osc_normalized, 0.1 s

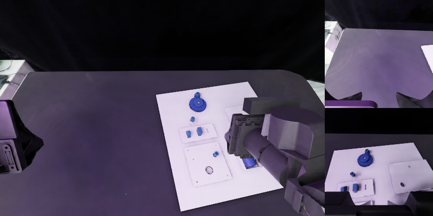R 370 -209 83, 79 -1 -61, -2 -100 -1, 35. L 332 256 214, 74 2 -68, 1 -100 -2, 73. Camera 215 6 491, 55 -5 -84, -8 -100 1

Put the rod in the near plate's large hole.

[-0.051, -0.064, 0.009, 0.001, -0.004, -0.028, 0.08, 0.000, 0.000, 0.000, 0.000, 0.000, 0.000, -1.00]
